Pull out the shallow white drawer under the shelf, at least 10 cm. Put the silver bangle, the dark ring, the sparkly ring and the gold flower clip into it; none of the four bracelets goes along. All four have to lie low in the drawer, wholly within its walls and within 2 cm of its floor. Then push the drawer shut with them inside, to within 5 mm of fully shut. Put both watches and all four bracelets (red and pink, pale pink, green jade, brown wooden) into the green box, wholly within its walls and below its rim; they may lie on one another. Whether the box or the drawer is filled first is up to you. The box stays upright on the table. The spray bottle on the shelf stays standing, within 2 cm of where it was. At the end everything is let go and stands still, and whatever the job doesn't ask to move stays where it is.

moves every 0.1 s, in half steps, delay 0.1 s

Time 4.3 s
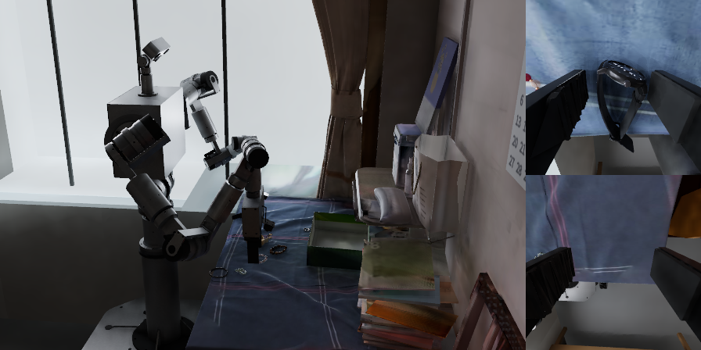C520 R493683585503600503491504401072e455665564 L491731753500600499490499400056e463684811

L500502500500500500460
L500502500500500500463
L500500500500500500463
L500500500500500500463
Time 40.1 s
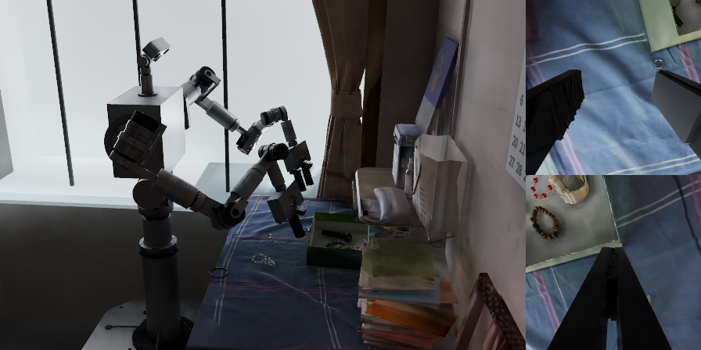C520 R528707660537593493454512412000e469668611 L542700752531594483454499411064e493663822

R532496514500484500500
R514494500
hold
hold
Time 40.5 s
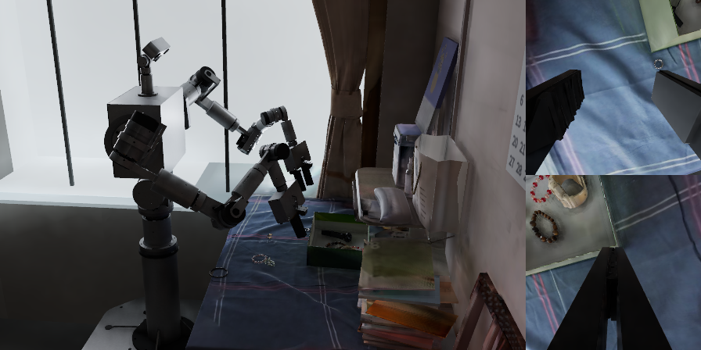C520 R531707661538592494457512411000e470668610 L542700752531594483454499411064e493663822

hold
R486502500502502500538
R474504499502504502538
R453522497503518512519
R435538493504532518500
R423552495505540524500e457530529
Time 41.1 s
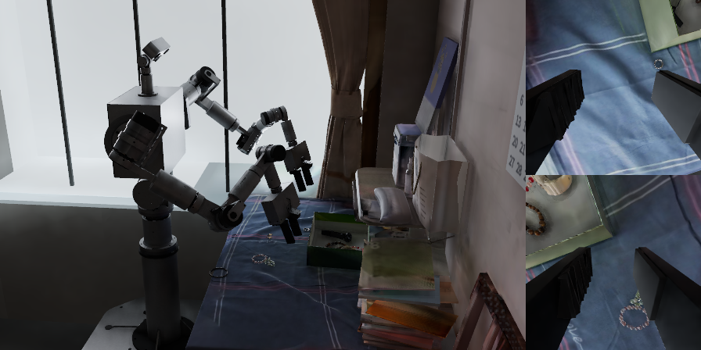C520 R523710660532595493447511416039e466670611 L542700752531594483454499411064e493663822

R419562493507544527500e453530528
R435558497505536524500
R451554498502526518500
R476540499503514510500
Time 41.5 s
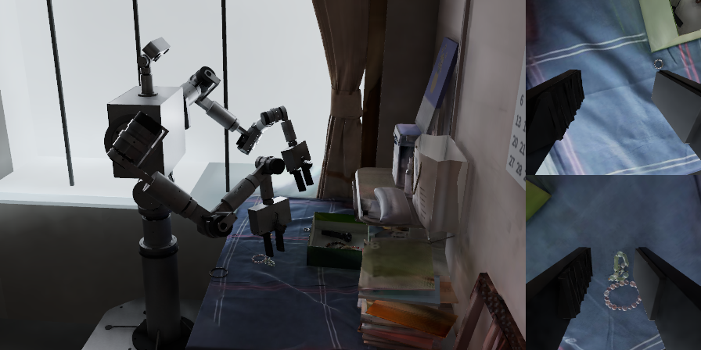C520 R508722659512599490424503436039e459676616 L542700752531594483454499411064e493663822

R490528499500506504500
R496514498
Re505498491
Re507498491
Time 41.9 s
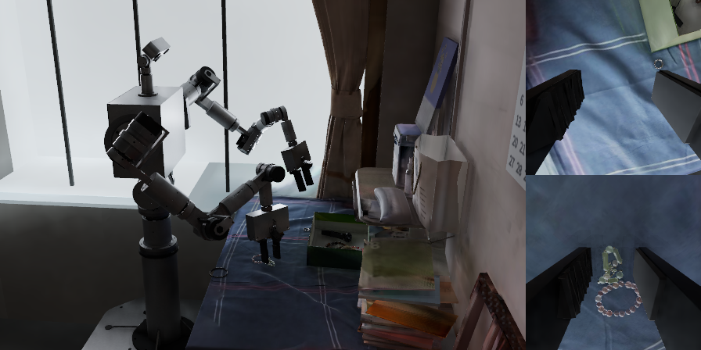C520 R505727659508599490420501439039e456677616 L542700752531594483454499411064e493663822

hold
hold
hold
R504504498
R506506495
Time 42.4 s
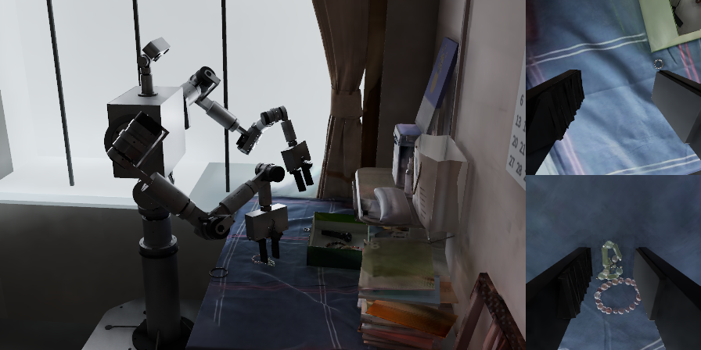C520 R505728659508599490421501439039e457677616 L542700752531594483454499411064e493663822

R502510498
R500516500
R500516498
R500512498e505498487
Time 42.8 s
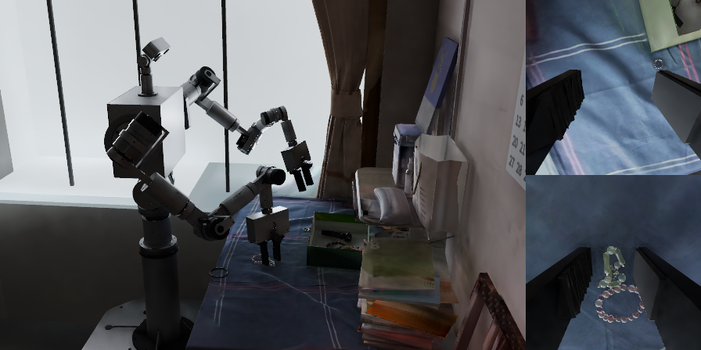C520 R506730659508599490420501440039e457677615 L542700752531594483454499411064e493663822

R500508500e509498487
R502506498
R500504500
R500504500
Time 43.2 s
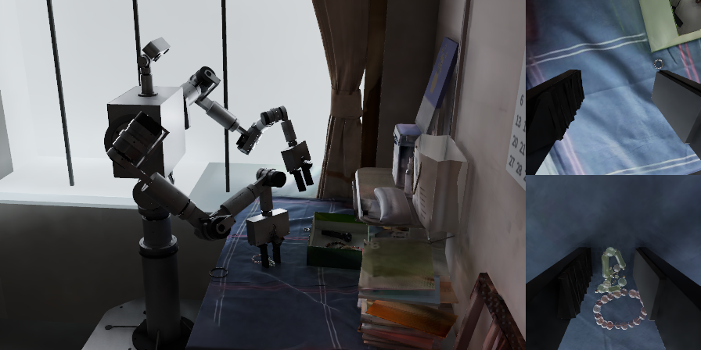C520 R506732659508599490421501439039e457677614 L542700752531594483454499411064e493663822

R500504500
R500504500
R500502500500498502462
R498500500500498502462
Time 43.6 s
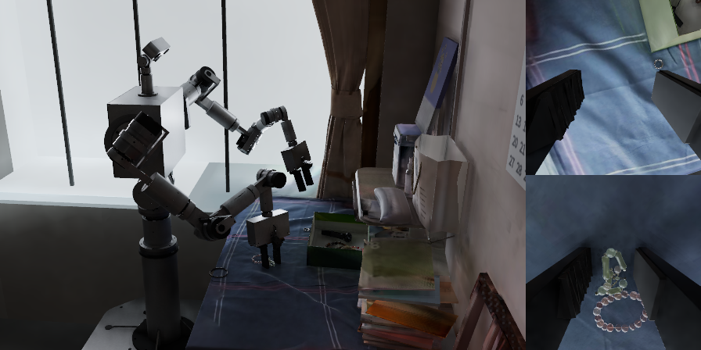C520 R506732659508599490421500439029e457677614 L542700752531594483454499411064e493663822

R500500498500500500483
R500502500502500500483
R500502500502500500483
hold
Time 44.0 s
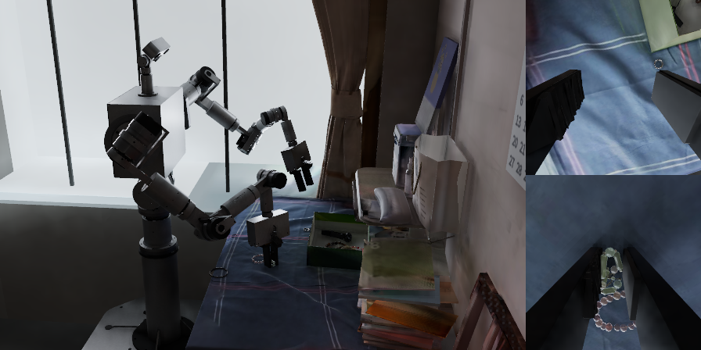C520 R506732659508599491421501438019e457677613 L542700752531594483454499411064e493663822

hold
hold
R502486502
R506474501500498498490
R529450505501488494490
